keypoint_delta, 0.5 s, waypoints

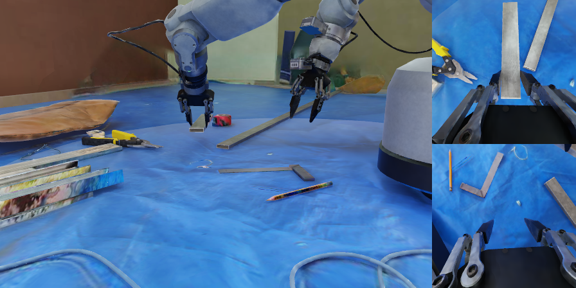R 223 165 1008, -32 93 -21, -54 0 84, 70. L -46 191 1047, 4 82 57, 100 0 -8, 38. Camera 266, 0 23 97, 100 0 0

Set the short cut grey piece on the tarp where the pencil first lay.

R500500500498500504502500496 L519509614480500497556500496
